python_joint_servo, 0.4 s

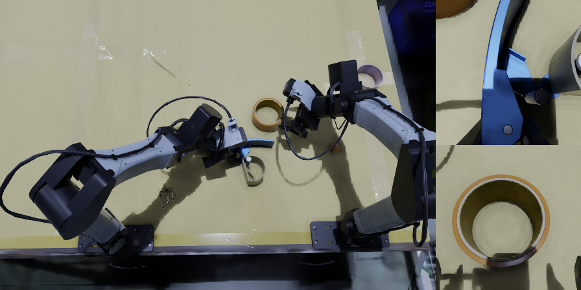R joints 8 93 53 -25 -37 -52, 331 -163 77, 25 64 -73, 93 -37 0, 97. L joints -45 95 48 -10 16 23, 235 8 38, 16 -56 -81, -96 -30 1, 24. Camera -49 26 892, 33 1 -94, -1 -100 -2
right.servo_j([0.137, 1.627, 0.922, -0.434, -0.643, -0.911])
right.gripper.move(0.097)
left.servo_j([-0.786, 1.661, 0.830, -0.172, 0.284, 0.397])
left.gripper.move(0.024)

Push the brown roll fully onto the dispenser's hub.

right.servo_j([0.154, 1.622, 0.921, -0.438, -0.660, -0.906])
right.gripper.move(0.098)
left.gripper.move(0.000)
